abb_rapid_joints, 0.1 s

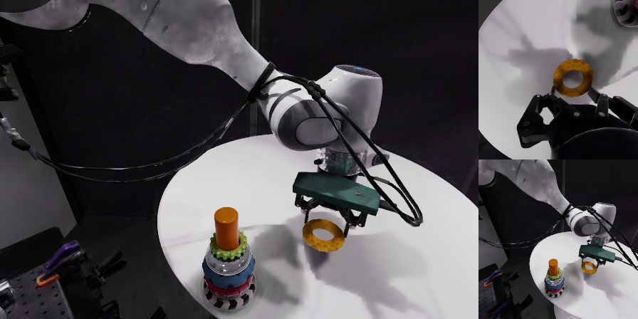R joints -13 42 -16 -92 17 133 -53, 628 -305 58, 2 2 -100, -30 95 1, 82. Camera 190 -491 481, 60 64 -49, 72 -69 -2
MoveAbsJ [-13.2,42.3,-15.5,-91.6,16.6,132.8,-52.6], vmax, fine, tool0;
g_MoveTo 81.5;

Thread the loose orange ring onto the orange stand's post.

MoveAbsJ [-9.7,29.3,-18.7,-101.4,11.9,129.2,-50.5], vmax, fine, tool0;
g_MoveTo 41.1;
